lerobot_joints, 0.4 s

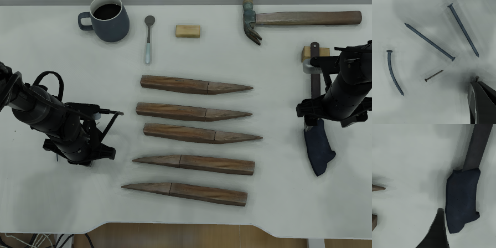R joints 7 123 -59 -1 30 4, 336 -258 89, 1 0 -100, 9 -100 0, 69. L joints -11 129 -48 6 11 -11, 283 241 15, 1 -1 -100, -15 -99 0, 1. Camera -5 0 842, 41 3 -91, 0 -100 -3
{"right_j1.pos": 6.7, "right_j2.pos": 123.3, "right_j3.pos": -59.2, "right_j4.pos": -1.4, "right_j5.pos": 29.7, "right_j6.pos": 3.9, "right_grip.pos": 69, "left_j1.pos": -11.0, "left_j2.pos": 129.2, "left_j3.pos": -48.0, "left_j4.pos": 6.3, "left_j5.pos": 10.9, "left_j6.pos": -10.6, "left_grip.pos": 1}

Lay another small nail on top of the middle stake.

{"right_j1.pos": 6.7, "right_j2.pos": 123.3, "right_j3.pos": -59.2, "right_j4.pos": -1.4, "right_j5.pos": 29.7, "right_j6.pos": 3.9, "right_grip.pos": 70, "left_j1.pos": -11.1, "left_j2.pos": 121.5, "left_j3.pos": -47.2, "left_j4.pos": 3.8, "left_j5.pos": 18.3, "left_j6.pos": -8.1, "left_grip.pos": 0}
